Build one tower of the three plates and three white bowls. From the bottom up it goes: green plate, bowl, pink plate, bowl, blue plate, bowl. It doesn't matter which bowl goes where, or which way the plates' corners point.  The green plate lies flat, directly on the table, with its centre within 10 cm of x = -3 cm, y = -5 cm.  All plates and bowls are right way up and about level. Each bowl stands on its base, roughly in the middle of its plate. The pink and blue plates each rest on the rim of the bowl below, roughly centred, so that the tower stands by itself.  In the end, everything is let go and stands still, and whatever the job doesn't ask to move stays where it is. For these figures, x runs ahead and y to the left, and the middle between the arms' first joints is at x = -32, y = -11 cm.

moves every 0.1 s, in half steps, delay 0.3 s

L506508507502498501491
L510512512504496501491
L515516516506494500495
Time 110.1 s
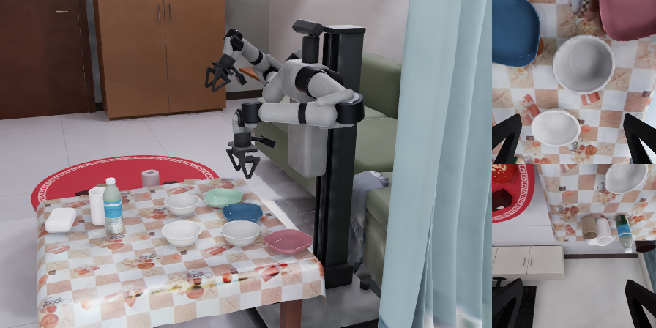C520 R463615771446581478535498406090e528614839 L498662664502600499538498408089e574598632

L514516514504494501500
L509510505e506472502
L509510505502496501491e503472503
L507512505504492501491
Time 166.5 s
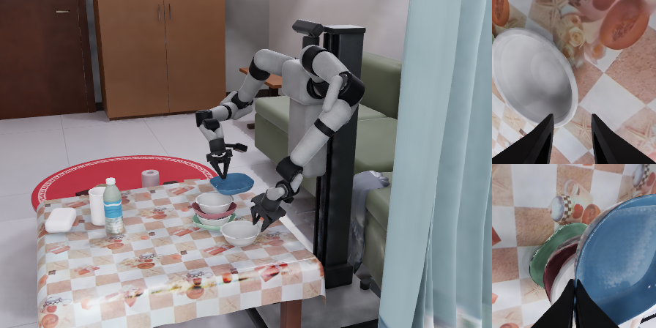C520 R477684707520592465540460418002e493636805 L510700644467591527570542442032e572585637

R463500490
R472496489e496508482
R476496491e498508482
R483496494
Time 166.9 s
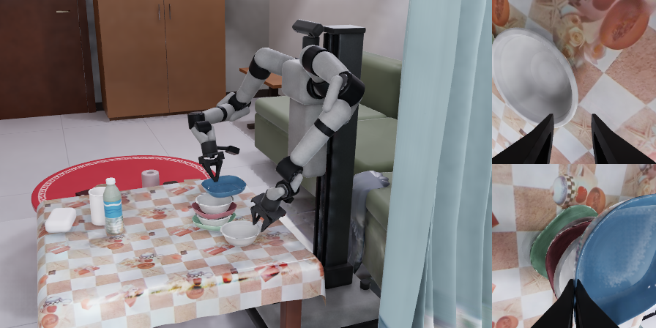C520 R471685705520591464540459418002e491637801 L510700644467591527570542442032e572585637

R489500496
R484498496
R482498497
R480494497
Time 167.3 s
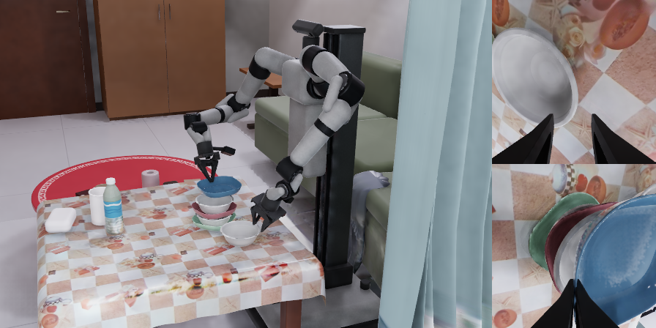C520 R469685704520591463540458419002e491638799 L510700644467591527570542442032e572585637

R479494494
R479494494
R485492494
R491492496
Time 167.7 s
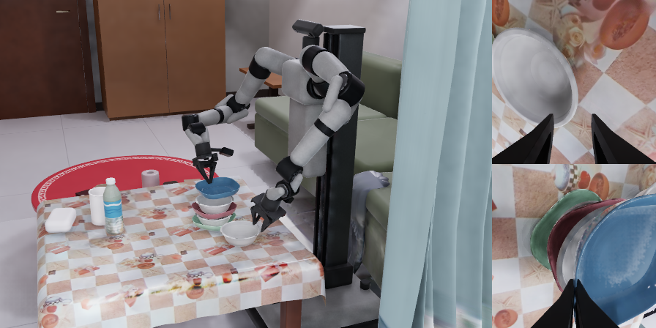C520 R467687704520591464540459418002e490638798 L510700644467591527570542442032e572585637

R493492497
R493492497
R493492497
R493492497
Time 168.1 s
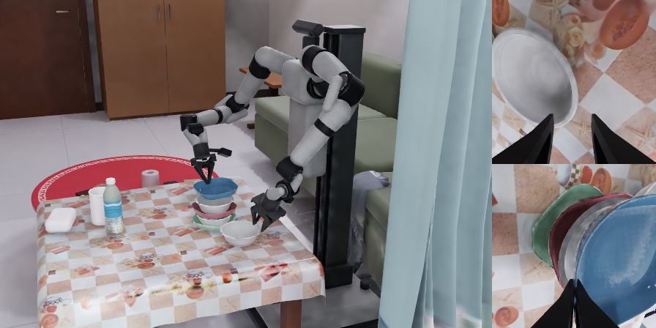C520 R465687703520591464540459418002e490637797 L510700644467591527570542442032e572585637

R494494498
hold
hold
hold
R499506497 L497510503
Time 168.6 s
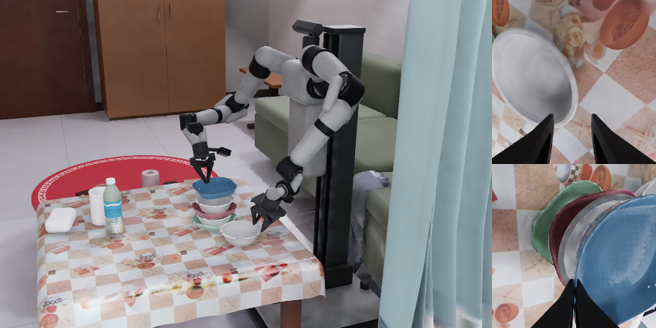C520 R464686703519591463540459418002e489637796 L510700644467591527570542442032e572586637

R500512496499500502499 L493522508
R501516496 L489528513
R504518495497500501499 L485528516
R503514497 L489518507
R504514501 L490518505
R502512501 L488522504
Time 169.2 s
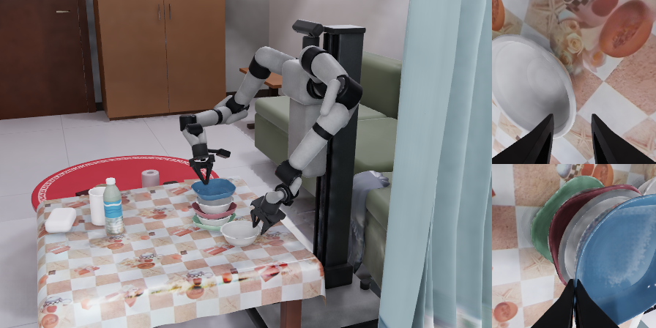C520 R464687702517591462541459419002e490638796 L509705646468591528570542443032e570589636

R502514501 L484528509
R502512501 L488522508
R504512501 L489518507
R502512501 L489518502
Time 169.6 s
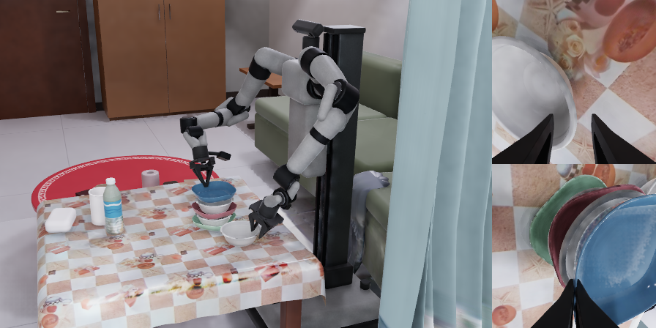C520 R464689702517591462541458419002e491640795 L508709648468591528570542442032e568592636

R502510501500500500515 L489512500497500501468
R502508501500500500515 L493506502499500502468
R502506501500500500512 L494502500499500502481
R504504501 L494502498499500502493
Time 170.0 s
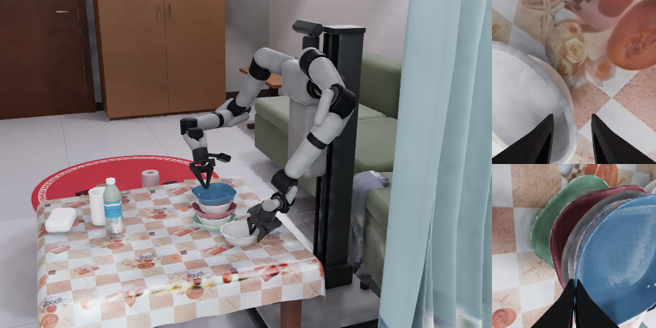C520 R464691702517591462541458419004e491641795 L507712649468591528570542442019e567594636

R500494506 L494502498497500501493
R498482512 L496500499497500501493
R498480512 L496500499
R490470515 L501484496
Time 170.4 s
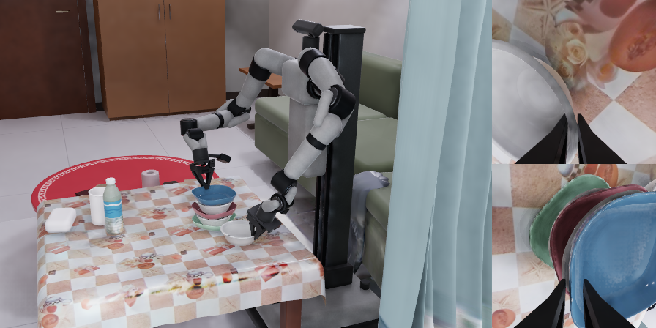C520 R464691702517591462541458419015e491641795 L507712649468590528570543442008e566595636

R488464521 L505466491
R485474522504500501540 L507460492
R485486516504502501540 L514464486
R491494512502500501531 L517470494
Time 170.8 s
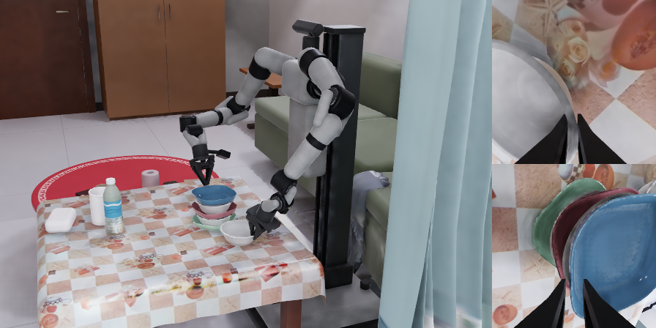C520 R463686705518590461542457420015e490638797 L506710649466590528569544442008e567594636

R491496514502500501511 L515470499
R488494515 L511468493
R491492514 L513468494
R494496511 L513480499
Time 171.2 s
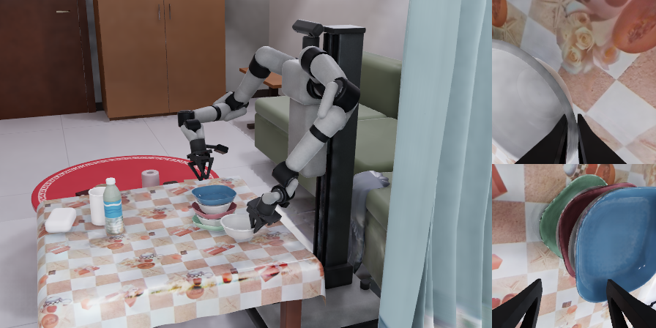C520 R461683706517591462542458419059e489635799 L507703647466590527569543441008e570589636

R495498509e502504501 L511480500
R497500507 L510476502
R497502507 L508468501
R502504505 L509468499
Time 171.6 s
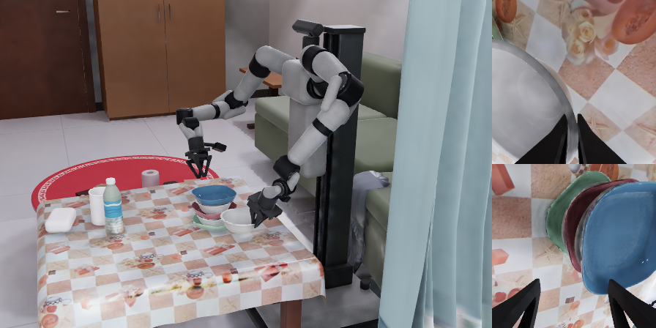C520 R459682708517591462542459419059e488634800 L507699645466590527569543441008e572585637

R500502506 L510468502
R498500506 L510468502
R498498506 L511474500
R498498506 L507474505
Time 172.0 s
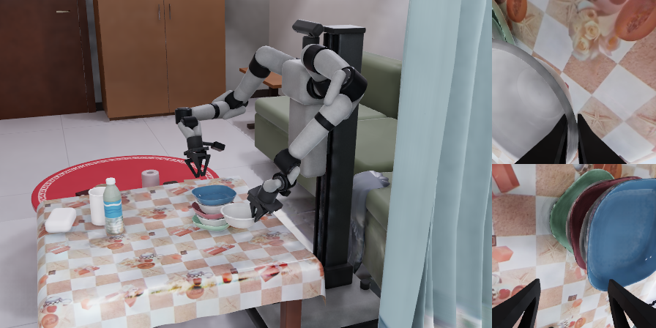C520 R458682709517591462542459419059e488634800 L507693645466590527569543441008e575581638

R497498507 L505472508
R495498509 L501470513
R495500509 L503470510
R495498509 L503470510
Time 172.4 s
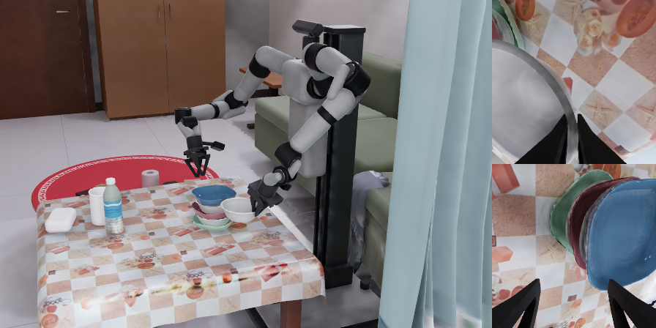C520 R458682710517591462542458419059e488634800 L507688646466590527569543441008e577578639

R498498506 L506482507
R498498506 L502484511
R495498507 L497484518
R495498509 L493478523
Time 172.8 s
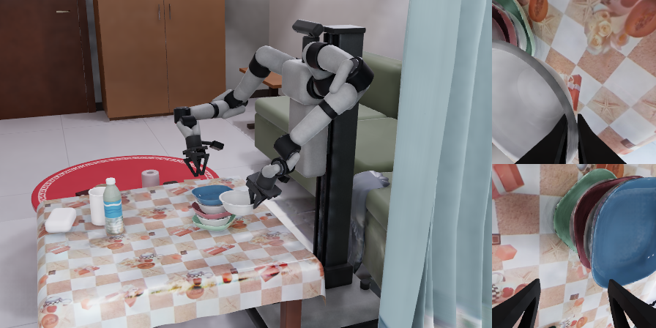C520 R457681711517591462542459419059e488634800 L506682647466590526569543441008e579575640

R495498509 L492478521
R498496506 L493478519
R496496505 L493482519
R495496507 L490486522
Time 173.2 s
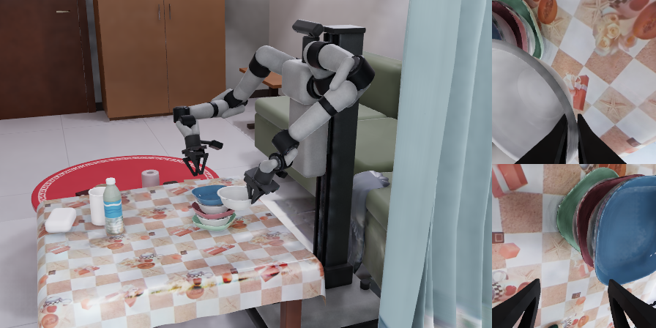C520 R456681712517591463542459419059e488633800 L504679650467590527569543441008e580574640

R495496507 L487488523
R495496507 L485488524
R495496507 L485488522
R498498506 L484490526
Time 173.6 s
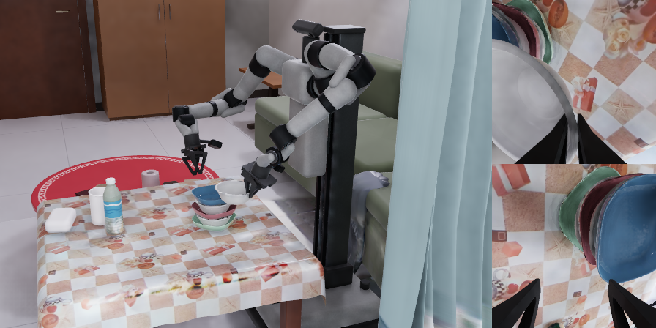C520 R455681712517591463542459419059e487632801 L502676654467591527569542442008e580573641

L484492526
L482492530
L481492529
L484494526
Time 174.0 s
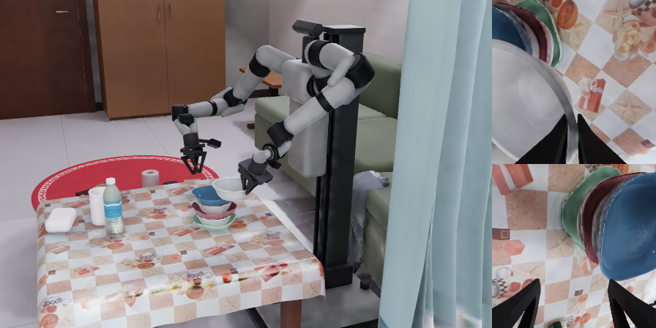C520 R455680713517591463542459419059e487632801 L499675657467591527570542442008e579573640

L484496526e496512494
L483496528e495512492
L485500529
L495508526502498494493
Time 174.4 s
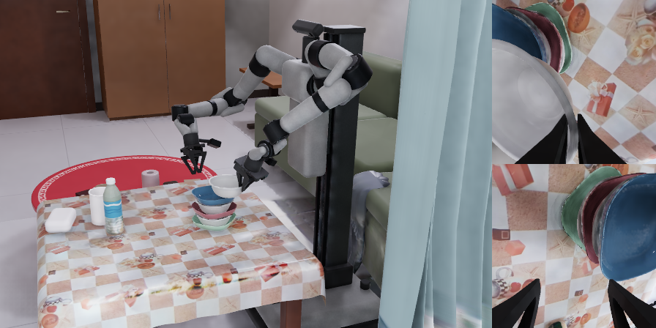C520 R455680713517591463542459419059e487632801 L495674662467591527569542441008e577574640

L489504524
L487502529
L486504531
L486504531
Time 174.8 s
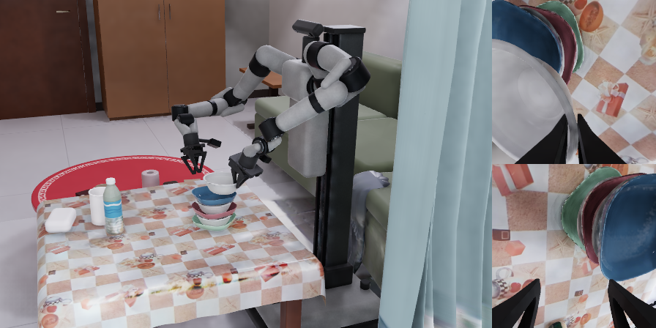C520 R455680713517591463542459419059e487632801 L491673666467591526570542442008e575576639

L487502529
L488502526
L490500520
L491502518
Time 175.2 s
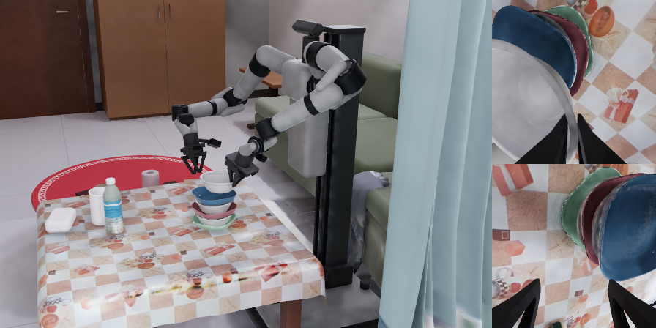C520 R455680713517591463542459419059e487632801 L488674670467591526570542442008e573578638

L492502516
L491502518
L491500518
L493500514
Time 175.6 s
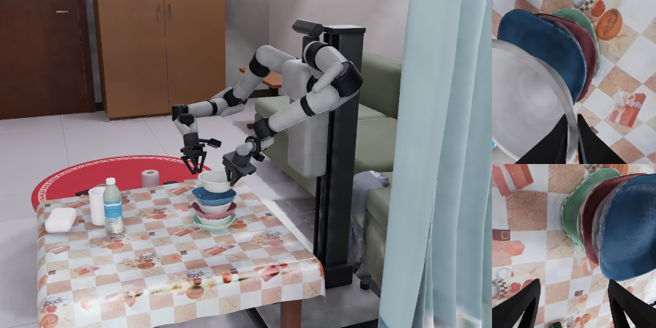C520 R455680713517591463542459419059e487632801 L486675673467591526570542442008e571579638

L494500515
L495500513
L495500513
L495500513
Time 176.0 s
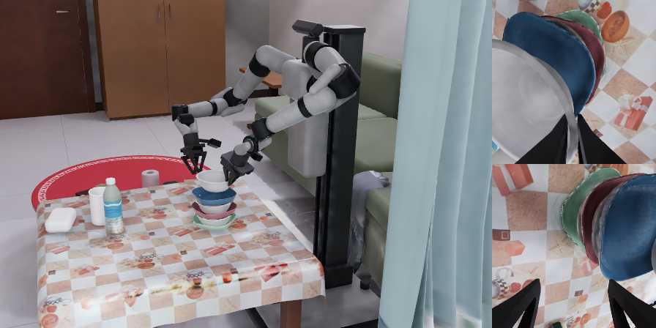C520 R455680713517591463542459419059e487632801 L485675675467591526570542442008e569580638

L496500511
L496502511
L493502512
L493502512
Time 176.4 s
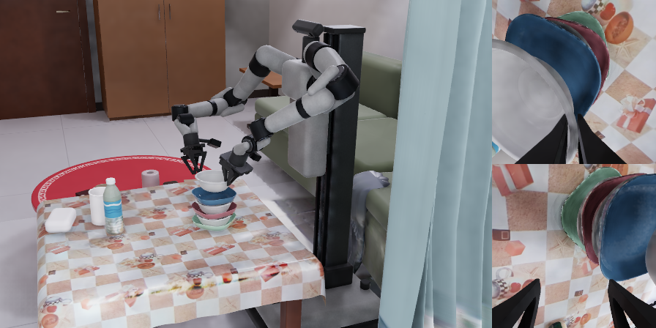C520 R455680713517591463542459419059e487632801 L484676677467591527570542442008e568581637

L494502511
L496502509
L496502509
L495502507
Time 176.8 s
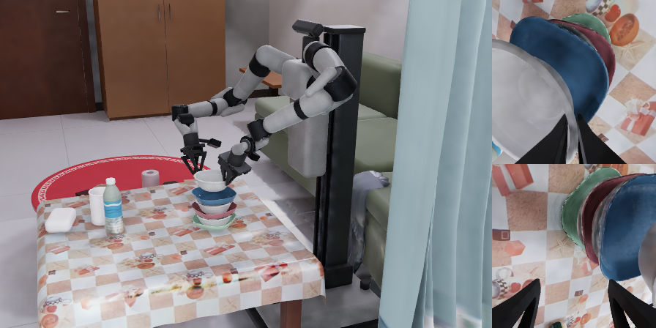C520 R455680713517591463542459419059e487632801 L483676679467591527569542442008e566582637

L498502506
hold
hold
hold
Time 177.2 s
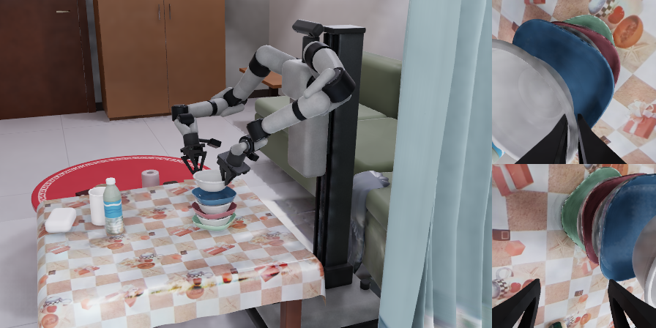C520 R455680713517591463542459419059e487632801 L482677680467591527569543442008e565583637

L500512500
L500522500
L501530498504500501493
L503526499
L502526501
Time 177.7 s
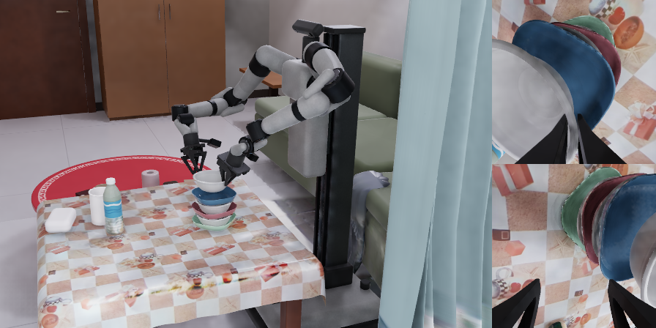C520 R455680713517591463542459419059e487632801 L482679680468591527570542442008e565584637

L500528504
L500520504
L501514503
L499510502
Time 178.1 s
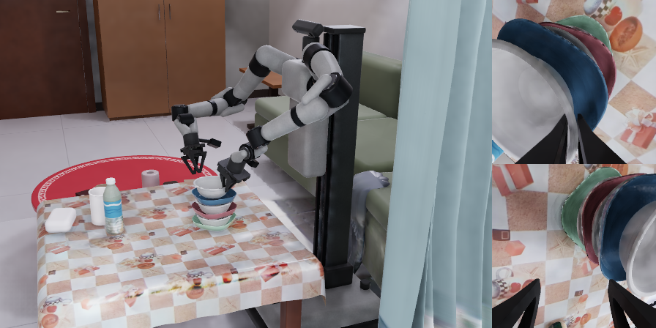C520 R455680713517591463542459419059e487632801 L482684679468590528570543443008e563587637

L502510501501500503514
L501504503501500503512
L501502503502500501510
hold
